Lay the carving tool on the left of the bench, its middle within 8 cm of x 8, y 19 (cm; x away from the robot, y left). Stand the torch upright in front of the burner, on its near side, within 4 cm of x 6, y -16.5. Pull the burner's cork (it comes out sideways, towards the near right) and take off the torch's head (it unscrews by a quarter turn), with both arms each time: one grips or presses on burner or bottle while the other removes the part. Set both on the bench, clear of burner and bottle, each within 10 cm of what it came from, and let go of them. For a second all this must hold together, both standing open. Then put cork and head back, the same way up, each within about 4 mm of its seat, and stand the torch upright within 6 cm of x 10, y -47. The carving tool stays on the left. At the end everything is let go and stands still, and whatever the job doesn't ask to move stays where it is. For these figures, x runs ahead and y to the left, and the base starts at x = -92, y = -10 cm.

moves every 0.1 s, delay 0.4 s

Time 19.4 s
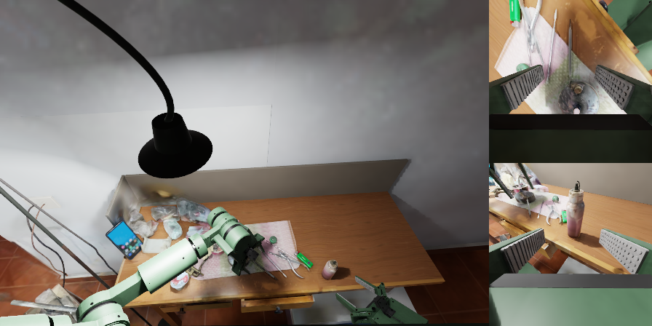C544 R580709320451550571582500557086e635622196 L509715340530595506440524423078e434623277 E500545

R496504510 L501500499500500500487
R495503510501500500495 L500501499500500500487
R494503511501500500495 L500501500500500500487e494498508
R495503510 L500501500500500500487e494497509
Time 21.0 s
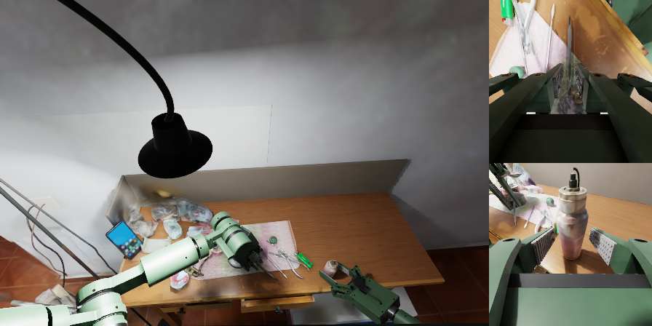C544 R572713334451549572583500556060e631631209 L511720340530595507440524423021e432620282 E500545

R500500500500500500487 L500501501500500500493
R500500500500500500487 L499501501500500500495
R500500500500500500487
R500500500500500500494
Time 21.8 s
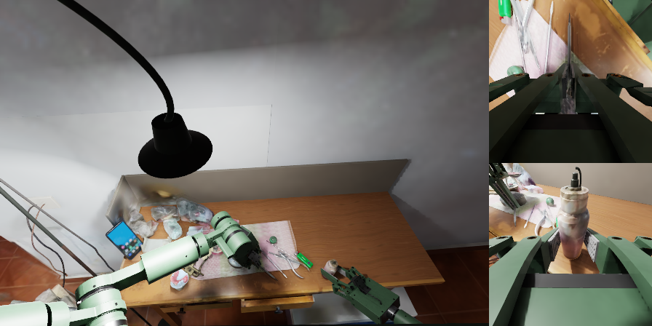C544 R572714334451549572583500556036e631631209 L510720340530595506440524424005e432619283 E500545

R500488500500500500504 L500491500
R500489499 L500492500
R500489499 L500492500
R500487500 L500491500
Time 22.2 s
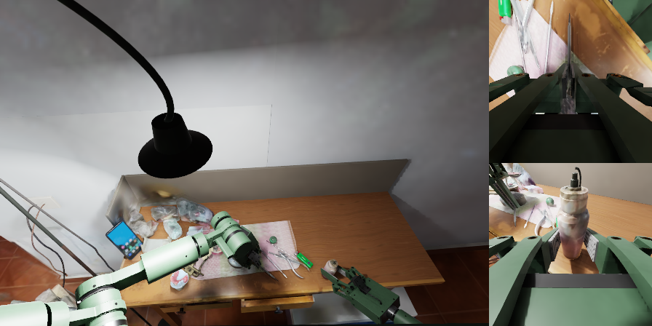C544 R572713335451549572583500556036e632630209 L510720340530595506440524424005e432619283 E500545

R500490500 L500492500
R500490500 L500490499
R500487500 L500488498
R499489500 L500489498
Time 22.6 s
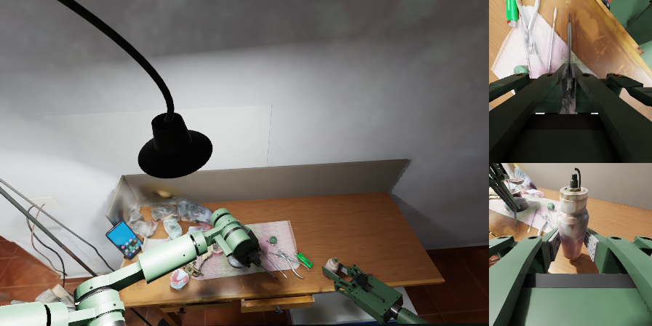C544 R572707334451549572583500556036e635628208 L510716340530595506440524424005e431620283 E500545

R499490500 L499489497
R500490500 L498487497
R500490500 L498487497
R500492500 L499491498
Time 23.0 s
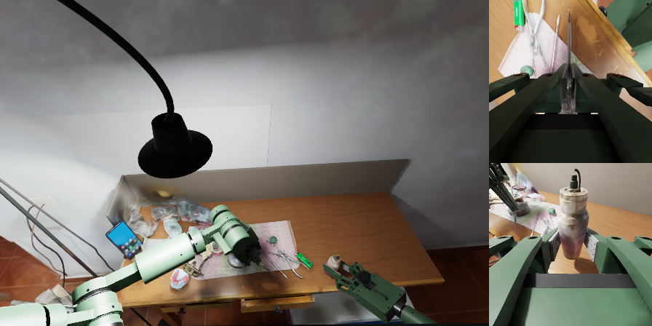C544 R572703334451549572583500556036e639626208 L510711339530595506440524424005e429621282 E500545

R500492499 L500491498
R500491499 L499487497
R500490500 L499486497
R500493500 L499491498
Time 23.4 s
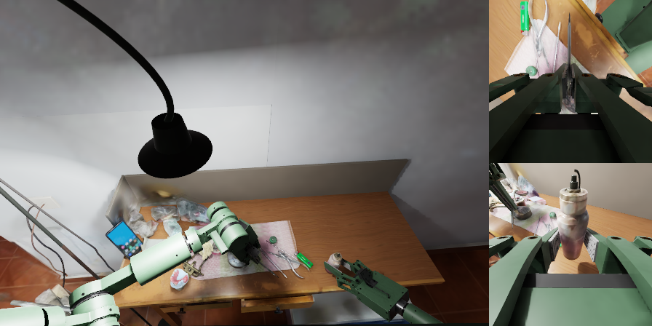C544 R572699335451549572583500556036e642625208 L509707338530595506440524424005e428623281 E500545

R500497500 L499495498
L500496499
L500496499
L500497499
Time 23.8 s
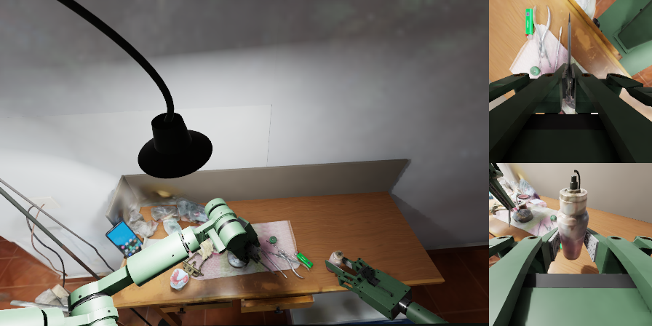C544 R572696334451549572583500556036e644623208 L509702337530595506440524424005e427623281 E500545

L500497499
L500497499
L500498499
L500498500
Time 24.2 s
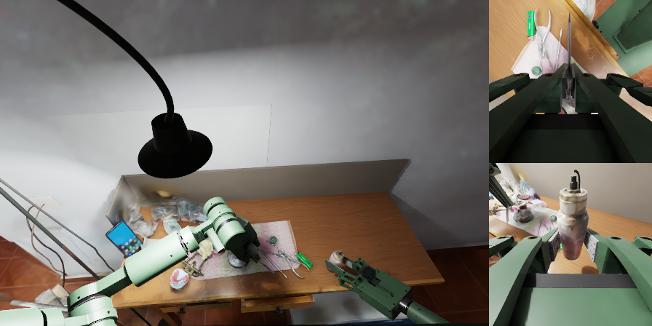C544 R572696334451549572583500556036e644623208 L509700337530595506440524424005e427623281 E500545

L500498500e503501496
L500497499e503502495
L500497498
L500498499
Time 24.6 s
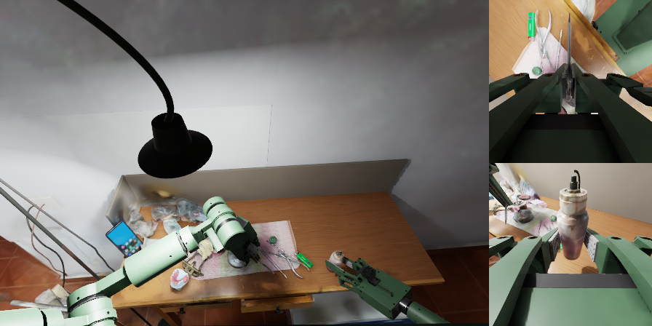C544 R572695334451549572583500556036e644623208 L508699336530595506440523424005e427624281 E500545

L500498500
L500497500
L500497499
hold
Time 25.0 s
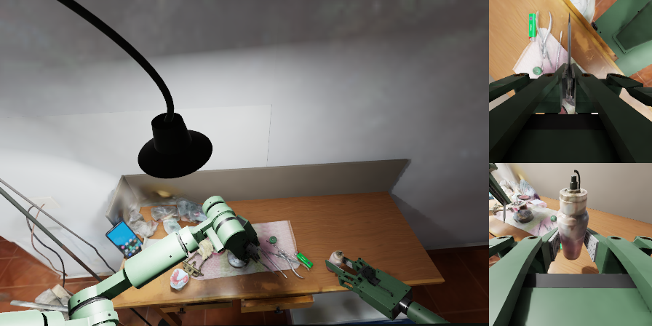C544 R572695334451549572583500556036e644623208 L508698336530595506440524423005e428624280 E500545

hold
hold
hold
hold
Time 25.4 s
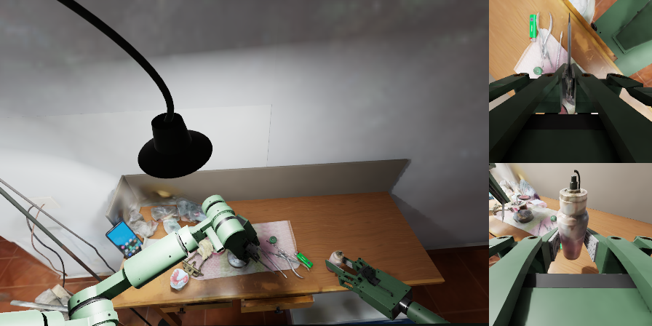C544 R572695334451549572583500556036e644623208 L508697336530595506440524424005e427624280 E500545

L497499502e500500499
L490498506500499500500e498501499
L479496512499498500500e496503498
L467495517498497500500e494503498
L457495519498496501500e493505497
L446495520498495501500e492506495
L436496518497494501500e490506494
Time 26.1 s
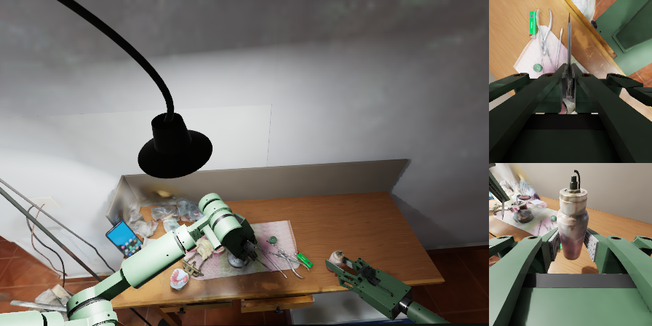C544 R572695334451549572583500556036e644623208 L503697339530595506441523422005e426625279 E500545

L428498514496494501500e490506493
L422499507496493501500e490507492
L417500499495492501500e490507491
L416501490495492501500e491506491
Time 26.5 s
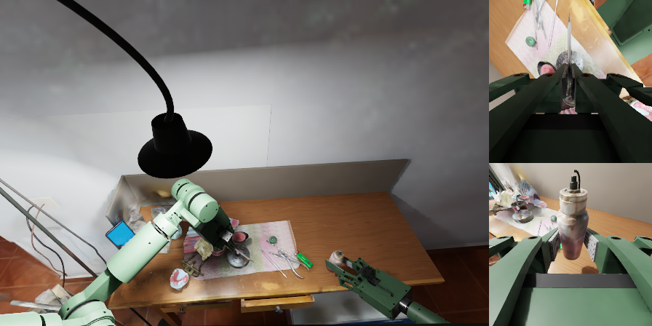C544 R572695334451549572583500556036e644623208 L480695346528596504446519418005e423627277 E500545

L419501482495492500500e492506490
L424502474494492500500e493505491
L432501469494492500500e494504492
L442501466495492499500e495504492
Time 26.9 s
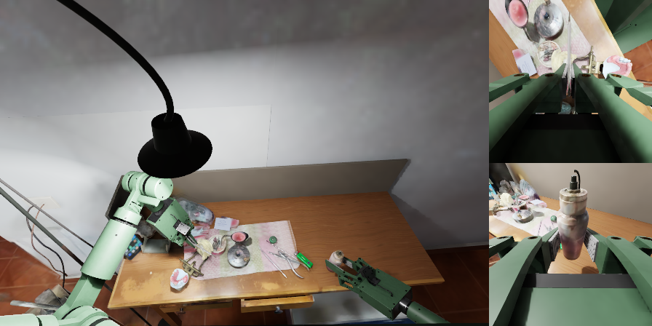C544 R572695334451549572583500556036e644623208 L444694346526597500455512411005e419630274 E500545

L452500467495493499500e496503493
L463499470496495500500e496502495
L475499478497496500500e497502496
L486500486498498499500e498501498
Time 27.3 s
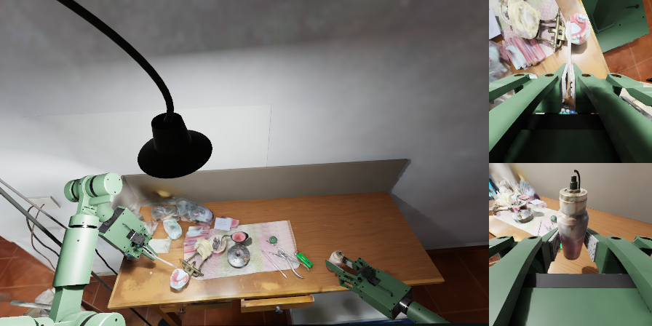C544 R572695334451549572583500556036e644623208 L415695332527596495466504406005e416632270 E500545

L495500495e500500499
hold
hold
hold
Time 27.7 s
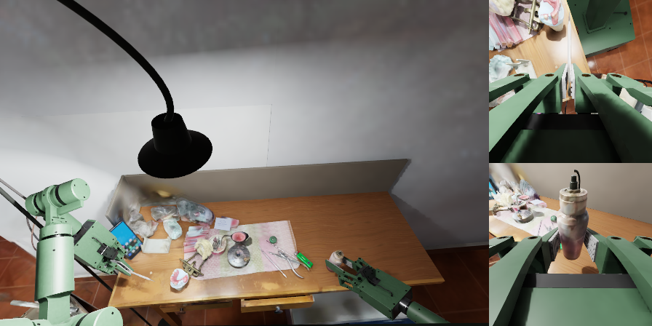C544 R572695334451549572583500556036e644623208 L403695322528596491472500404005e415632268 E500545

hold
L500507502e500501498
L499525503e498503494
L499544502e497505490
L500554498e496506488
L501550495e496505488
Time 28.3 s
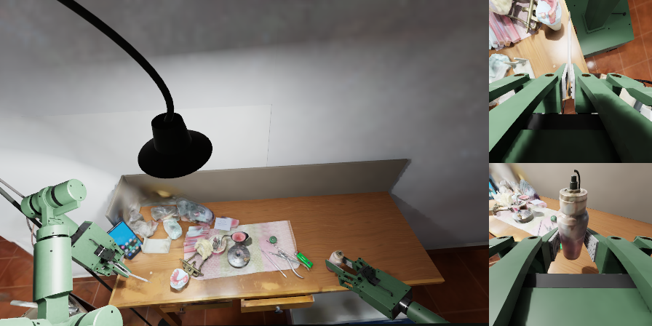C544 R572695334451549572583500556036e644623208 L403696323528596492472500404005e415633267 E500545

L500533494e497504492
L500513496e499502496
L500503498
hold
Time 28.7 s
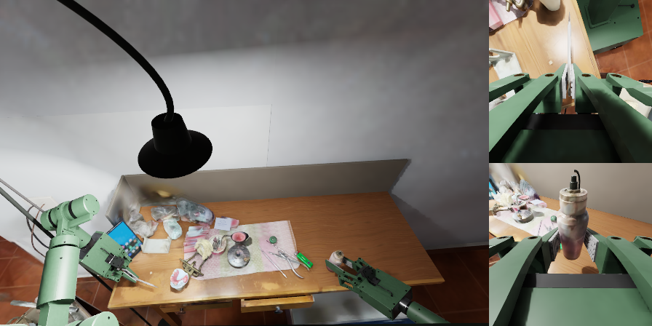C544 R572695334451549572583500556036e644623208 L403716323528596492472500404005e414634264 E500545

hold
hold
R493502500e499502503
R474506500498499501500e493508510
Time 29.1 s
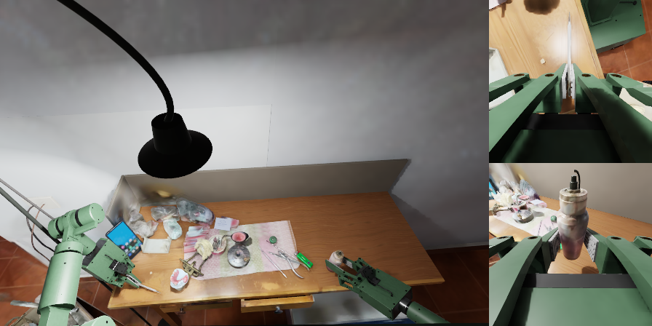C544 R572695334451549572583500556036e643624209 L403720322528596491472500404005e413635263 E500545

R448510499497497503500e487515520
R426510498497494504500e479521527
R411507496497492503500e473523534
R402502493498490502500e468522538
R399496490500489501500e466520541
R404491488502489499500e465515542
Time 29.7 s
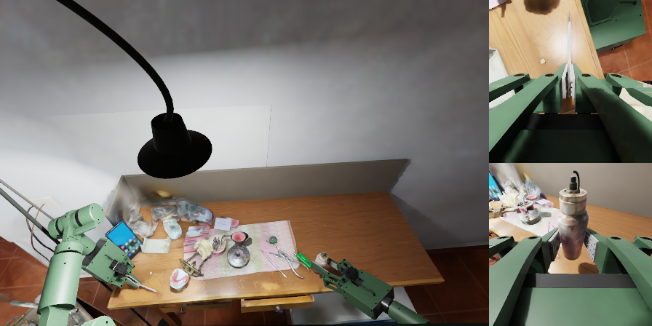C544 R552700333446551568580505560036e638629216 L403720322528596491471500404005e413635263 E500545

R415488487504489498500e467511540
R431488488504490498500e472506535
R450490490504493497500e478503527
R471493494503496498500e487501516
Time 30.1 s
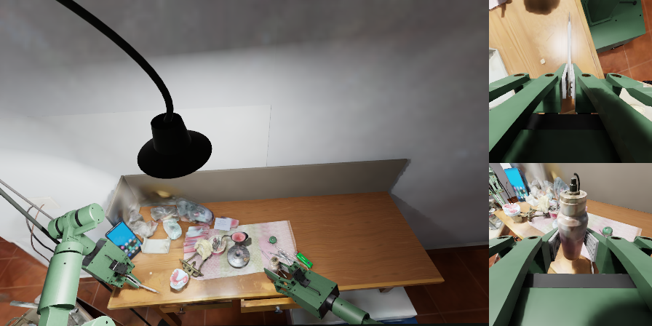C544 R510699328437551558570506571036e625637231 L403720322528596491472500404005e413635263 E500545

R489497498e495500505
hold
hold
hold
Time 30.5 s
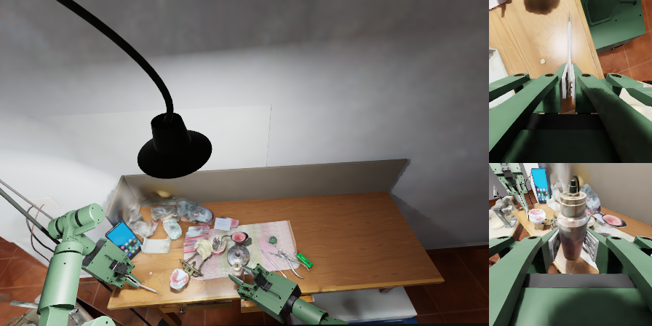C544 R488695324432550554562500578036e615639243 L403720322528596491472500404005e413635263 E500545

hold
R500501501e500500500
R500504503501501501500e499500501
R500508505e498500502
R500512505501501500500e496500503
R500515504e496500504
